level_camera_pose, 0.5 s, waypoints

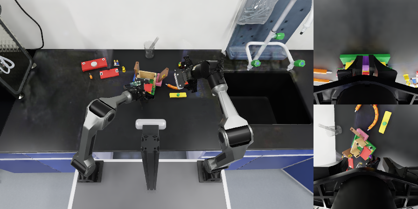R 138 731 575, -33 82 47, 25 55 -79, 76. L -70 1002 642, 8 86 50, -98 -1 18, 11. Camera 1038, 2 87 50, 100 -2 0
R535683394467582547525555421076 L482751411508586550402499518011

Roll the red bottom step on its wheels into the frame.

R534683394467582547525555421076 L483751412509587549402500517000
